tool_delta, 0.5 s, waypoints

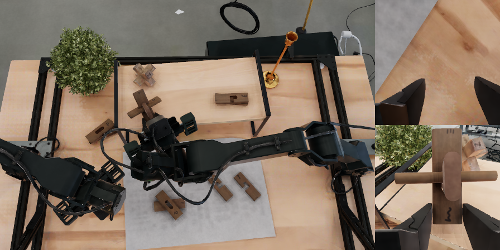R -85 738 286, -44 40 80, 88 0 48, 28. L -232 848 112, 0 100 1, -72 0 -69, 45. Camera 926, 1 94 35, 100 -1 0

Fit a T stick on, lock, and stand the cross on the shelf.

R499496510494502502472 L495506501499499502501
